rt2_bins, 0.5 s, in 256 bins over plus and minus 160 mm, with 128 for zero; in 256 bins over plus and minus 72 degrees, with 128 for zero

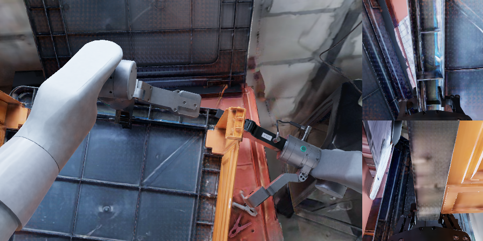R 511 -107 104, 64 75 14, -30 9 95, 34. L 578 73 115, 29 -13 -95, -87 37 -32, 34. Camera 131 88 914, 44 -12 -89, -26 -96 0

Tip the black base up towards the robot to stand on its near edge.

0 149 135 193 122 113 133 255 140 137 191 121 114 133 255
